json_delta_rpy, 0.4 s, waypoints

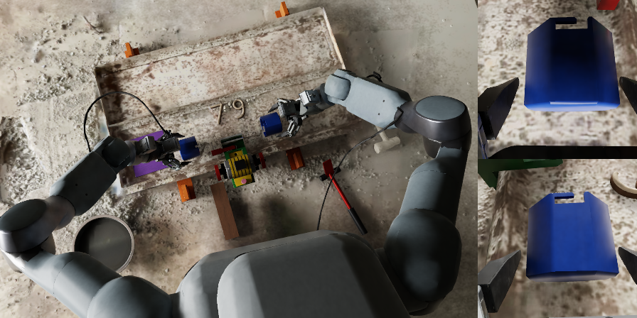R 437 -143 78, -4 64 -77, 100 7 0, 92. L 413 166 78, 7 -64 -77, -100 -9 -1, 91. Camera 140 43 1331, 16 -3 -99, -21 -98 0

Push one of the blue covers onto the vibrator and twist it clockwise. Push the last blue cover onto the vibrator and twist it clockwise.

{"right": {"position": {"x": 0.2, "y": 0.4, "z": 0.1}, "rotation": {"roll": -0.4, "pitch": -0.3, "yaw": 0.0}, "grip": 0.28}, "left": {"position": {"x": -0.2, "y": -0.3, "z": -0.4}, "rotation": {"roll": -0.1, "pitch": 0.4, "yaw": 0.1}, "grip": 0.28}}
